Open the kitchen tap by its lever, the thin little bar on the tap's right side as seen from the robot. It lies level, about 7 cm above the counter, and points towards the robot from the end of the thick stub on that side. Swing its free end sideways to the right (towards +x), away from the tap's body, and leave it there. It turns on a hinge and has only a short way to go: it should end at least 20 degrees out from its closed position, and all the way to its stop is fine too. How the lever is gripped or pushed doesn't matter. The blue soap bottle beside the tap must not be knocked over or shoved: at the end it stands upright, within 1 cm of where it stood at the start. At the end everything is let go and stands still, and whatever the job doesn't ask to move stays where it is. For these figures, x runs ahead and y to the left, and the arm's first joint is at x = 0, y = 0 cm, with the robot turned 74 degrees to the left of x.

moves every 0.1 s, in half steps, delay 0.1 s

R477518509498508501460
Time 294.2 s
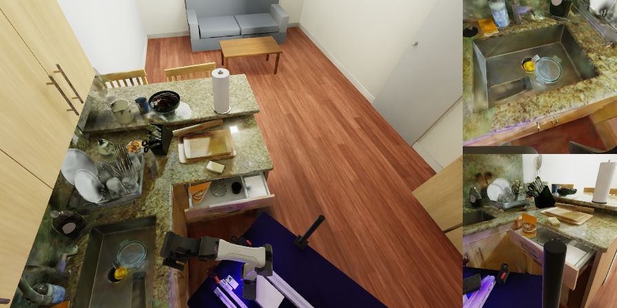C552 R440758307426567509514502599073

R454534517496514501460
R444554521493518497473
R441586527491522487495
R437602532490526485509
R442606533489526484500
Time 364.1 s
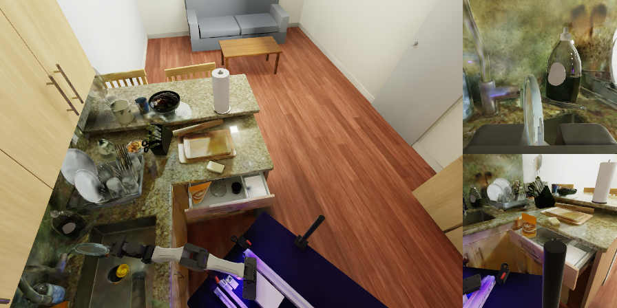C552 R340797327401501516516502599005

R502500510
R501500509
R501502509
R501502509
R502500506
R501500504
hold
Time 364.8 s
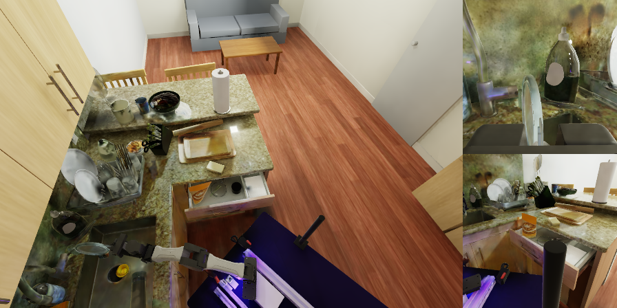C552 R340797328401501517517502598005

hold
hold
hold
R513500486
R524500471
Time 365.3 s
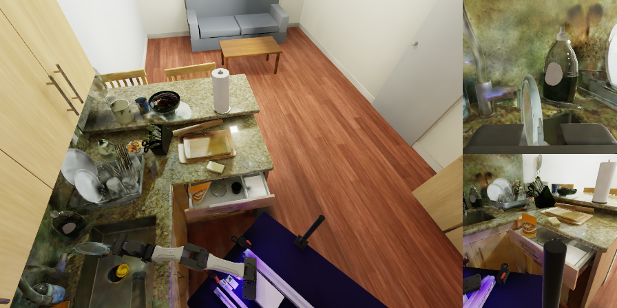C552 R341797328402501518518502598005

R524504471
R530486462
R530448452502494506495
R531432442501490509496
R525416441501488512496
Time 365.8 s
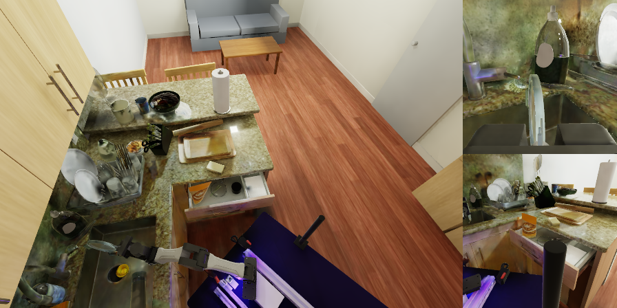C552 R346808330403507525525502597005

R521410439502486513496
R518414434502484513496
R518424431502482510496
R518432427501482509496
R516434428501482509496
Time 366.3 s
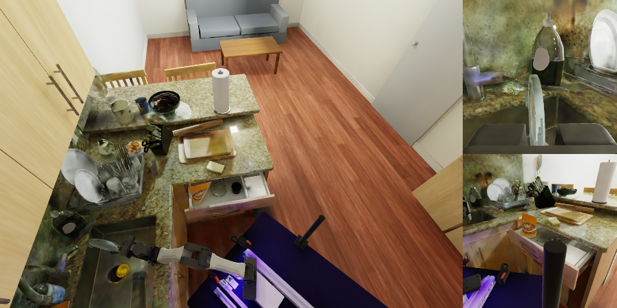C552 R350805330404505527527502596005

R511434432501482509496
R507430437502482510496
R507430439502484510496
R505430441502484510496
R505430441502484510496
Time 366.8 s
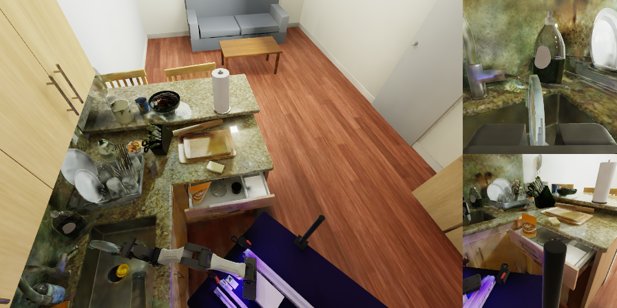C552 R351806329404506527527502596005

R504430439502482510496
R501432446501484512496
R501442463501488509496
R501466484502492506496
R503492501
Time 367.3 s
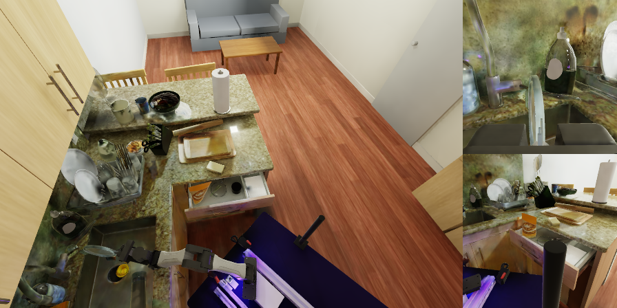C552 R351796321402501520520502598005

R502516506
R502524506
R501516504
R499514503
R499514503
R499514503
R499512503
R499512503
R499512503
R524510503483498497496
R549506505467494498496
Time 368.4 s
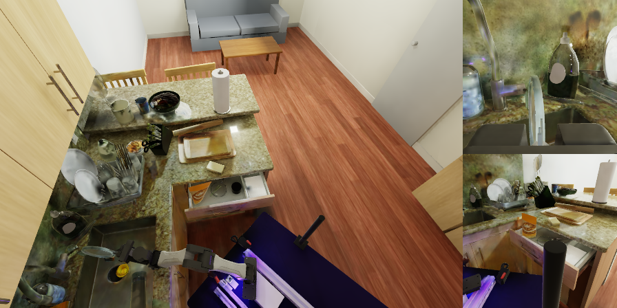C552 R352796320402501518518502598005

R569492508452490501496
R571446514446492513496
R571412514443492520496
R568406507442490521496
R569420498439488518496
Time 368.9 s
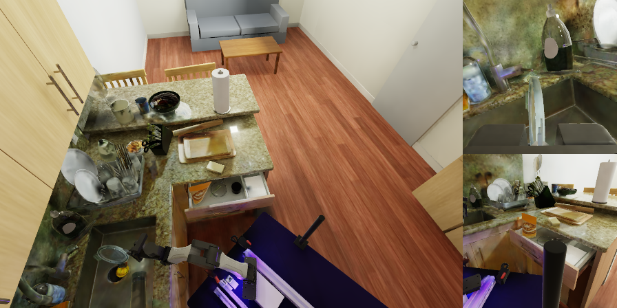C552 R366802322402511514516528595005

R570442495439486513496
R573456496439486510496
R574458498439486510496
R574458498439488510496
R577460498438490509496
